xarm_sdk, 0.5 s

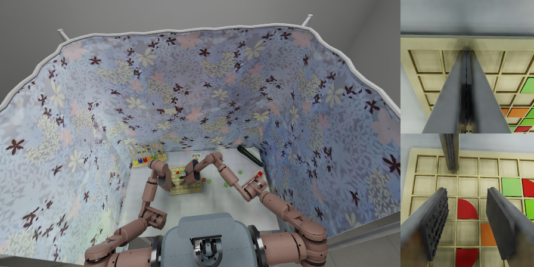R 492 123 49, 3 59 -80, 100 2 5, 34. L 475 190 21, 1 -21 -98, 100 0 1, 0. Camera -78 10 1220, 64 -4 -77, -9 -100 -3
right.set_servo_cartesian([492.3, 123.0, 49.3, 176.3, -36.3, 93.3])
right.set_gripper_position(354)
left.set_servo_cartesian([475.4, 190.3, 21.4, 179.5, 12.4, 90.1])
left.set_gripper_position(0)

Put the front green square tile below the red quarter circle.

right.set_servo_cartesian([491.1, 80.1, 56.1, 174.0, -31.3, 95.4])
